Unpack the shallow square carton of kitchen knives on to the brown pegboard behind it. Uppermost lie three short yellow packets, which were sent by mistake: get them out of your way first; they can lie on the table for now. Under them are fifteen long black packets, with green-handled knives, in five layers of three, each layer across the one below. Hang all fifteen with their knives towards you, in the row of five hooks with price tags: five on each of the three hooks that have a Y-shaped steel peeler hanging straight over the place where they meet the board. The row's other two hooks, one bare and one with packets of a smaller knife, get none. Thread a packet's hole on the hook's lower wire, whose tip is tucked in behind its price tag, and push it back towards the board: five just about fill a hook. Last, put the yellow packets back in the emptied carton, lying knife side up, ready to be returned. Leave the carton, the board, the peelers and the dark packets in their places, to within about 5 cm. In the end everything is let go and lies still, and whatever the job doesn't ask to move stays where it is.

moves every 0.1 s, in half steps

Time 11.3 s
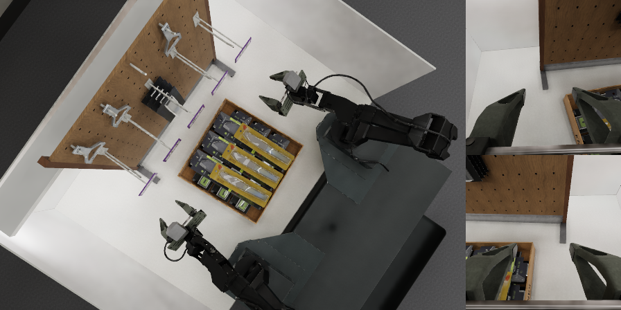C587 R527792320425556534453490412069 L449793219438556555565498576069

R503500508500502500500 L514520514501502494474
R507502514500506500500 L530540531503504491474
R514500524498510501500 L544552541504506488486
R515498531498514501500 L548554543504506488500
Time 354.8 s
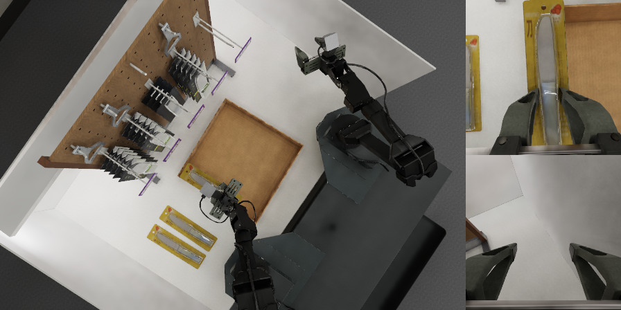C587 R561792356458556572411491456069 L487833233467591524555498584028

L541500552496498501490
L551500560
L540500546
L538500547496498501490
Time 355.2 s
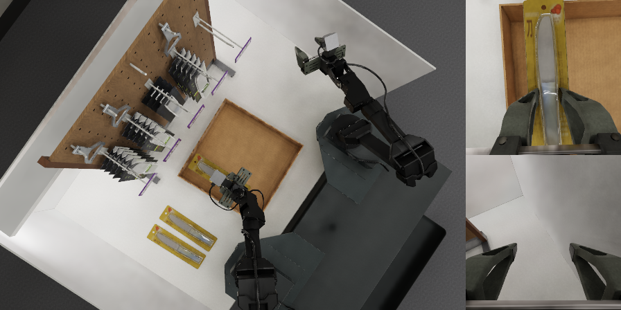C587 R561792356458556572411491456069 L495833242466591523555499584028

L543502551
L554502560497498502490
L543502546
L541502545
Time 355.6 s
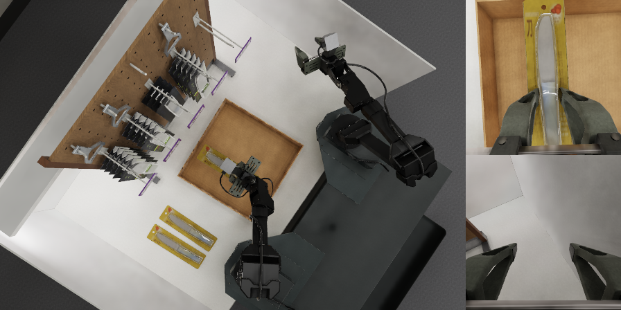C587 R561792356458556572411491456069 L503834251465591521554501584028

L543502551498496501490
L554504560
L544502545
L545504542
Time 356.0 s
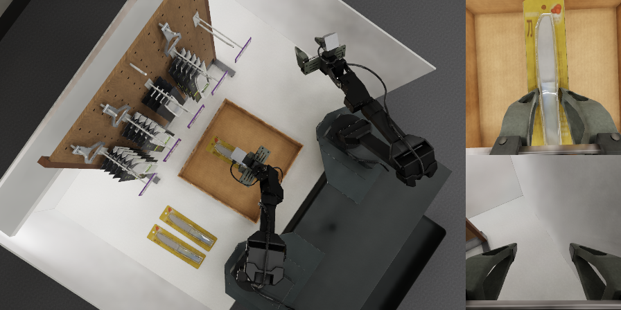C587 R561792356458556572411491456069 L511835260465592519553502585028

L548506547
L560508554
L549504542
L546514537503500501490
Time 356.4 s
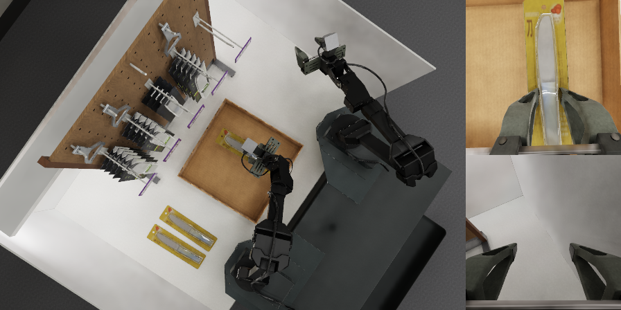C587 R561792356458556572411491456069 L520837267465591519553503585028

L546524541
L539522534
L524536518
L507546510
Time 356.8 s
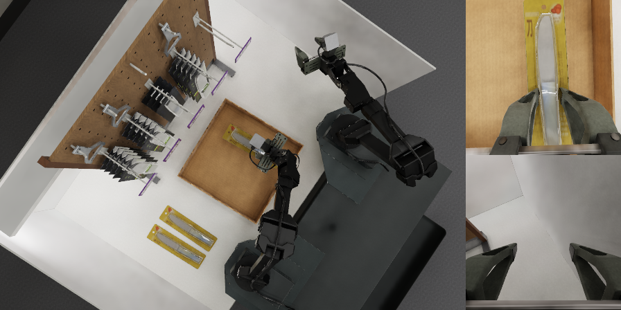C587 R561792356458556572411491456069 L526843271464591519552502585028

L497544507
L497536507
L498532504
L498526504
